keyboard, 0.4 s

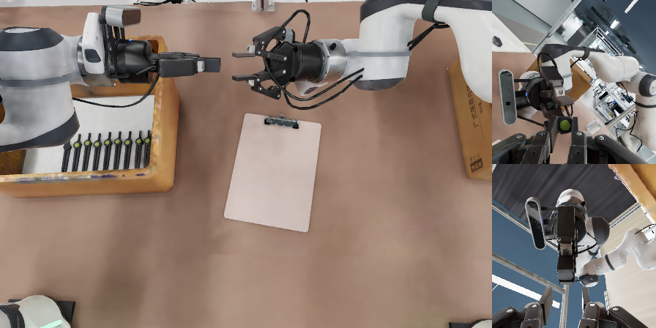R -40 510 368, -85 -40 -33, -6 71 -71, 38. L -88 501 368, 99 10 -1, 6 -70 -71, 20. Camera 853, -5 94 33, 100 6 0

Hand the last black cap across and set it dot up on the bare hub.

R> d66 f1 s5 l13 L> a100 r6 s1 i7 e2 j14 x20
